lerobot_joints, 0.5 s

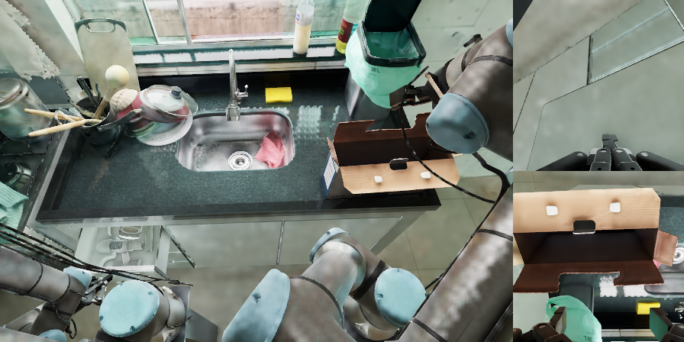R joints 45 -128 110 -94 -70 -41, 369 -351 419, 48 1 -88, 0 100 1, 88. L joints 163 -44 144 -168 -138 119, 139 531 -131, 64 -46 -61, 58 82 0, 0. Camera -101 5 917, 53 0 -85, -3 -100 -2
{"right_j1.pos": 45.4, "right_j2.pos": -127.6, "right_j3.pos": 110.3, "right_j4.pos": -93.9, "right_j5.pos": -70.1, "right_j6.pos": -40.9, "right_grip.pos": 100, "left_j1.pos": 163.2, "left_j2.pos": -43.9, "left_j3.pos": 144.0, "left_j4.pos": -167.8, "left_j5.pos": -138.4, "left_j6.pos": 118.6, "left_grip.pos": 0}

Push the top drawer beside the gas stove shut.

{"right_j1.pos": 45.4, "right_j2.pos": -127.6, "right_j3.pos": 110.3, "right_j4.pos": -93.9, "right_j5.pos": -70.1, "right_j6.pos": -40.9, "right_grip.pos": 100, "left_j1.pos": 156.2, "left_j2.pos": -41.0, "left_j3.pos": 144.2, "left_j4.pos": -178.7, "left_j5.pos": -140.7, "left_j6.pos": 108.5, "left_grip.pos": 0}
